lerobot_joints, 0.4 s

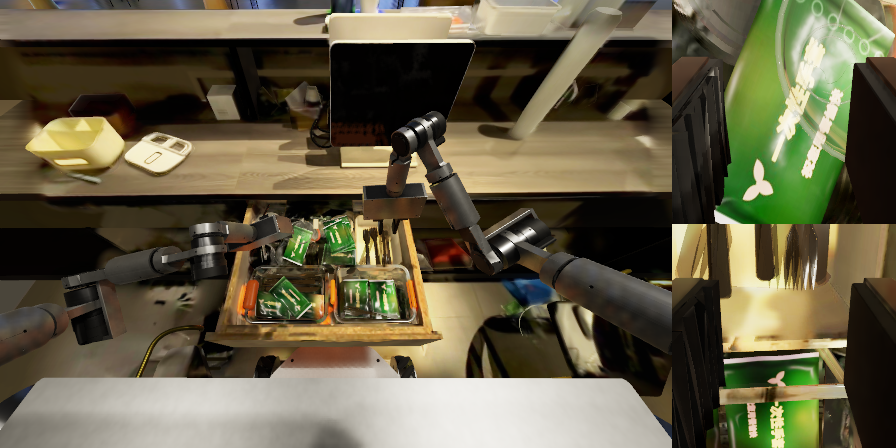R joints 161 -92 -95 -70 12 126 35, 524 -150 22, 0 -9 -100, 0 -100 9, 31. L joints 48 79 -39 -109 -9 88 -98, 519 160 -15, 46 -23 -86, 18 -92 35, 30. Base. Head 0 57. Camera 174 -1 585, 54 0 -84, 0 -100 0
{"right_j1.pos": 161.4, "right_j2.pos": -92.3, "right_j3.pos": -95.1, "right_j4.pos": -70.2, "right_j5.pos": 12.4, "right_j6.pos": 125.8, "right_j7.pos": 34.8, "right_grip.pos": 43, "left_j1.pos": 47.8, "left_j2.pos": 79.1, "left_j3.pos": -38.9, "left_j4.pos": -109.5, "left_j5.pos": -9.3, "left_j6.pos": 87.7, "left_j7.pos": -97.5, "left_grip.pos": 41, "forward.pos": 0.0, "left.pos": 0.0, "turn_left.pos": 0.0, "pan.pos": 0.0, "tilt.pos": 57.2}

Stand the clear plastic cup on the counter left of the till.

{"right_j1.pos": 161.4, "right_j2.pos": -92.3, "right_j3.pos": -95.1, "right_j4.pos": -70.2, "right_j5.pos": 12.4, "right_j6.pos": 125.8, "right_j7.pos": 34.8, "right_grip.pos": 41, "left_j1.pos": 47.5, "left_j2.pos": 79.8, "left_j3.pos": -38.5, "left_j4.pos": -99.2, "left_j5.pos": -8.9, "left_j6.pos": 78.3, "left_j7.pos": -97.1, "left_grip.pos": 39, "forward.pos": 0.0, "left.pos": 0.0, "turn_left.pos": 0.0, "pan.pos": 0.0, "tilt.pos": 57.2}
